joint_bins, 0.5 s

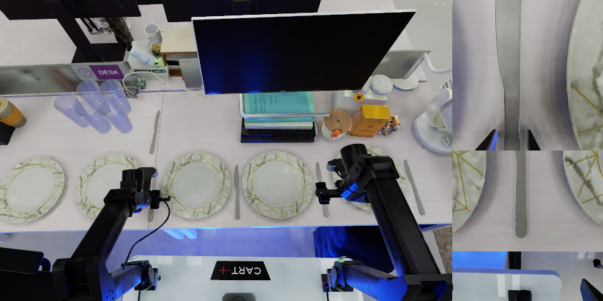R joints 2 79 68 -79 0 0, 221 -297 127, -1 0 -100, 2 -100 0, 86. L joints 3 79 39 -36 1 3, 253 317 15, 25 0 -97, 1 -100 0, 24. Camera 7 11 927, 43 4 -90, 0 -100 -4

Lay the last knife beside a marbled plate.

128 128 128 128 128 128 254 128 114 154 88 128 128 74
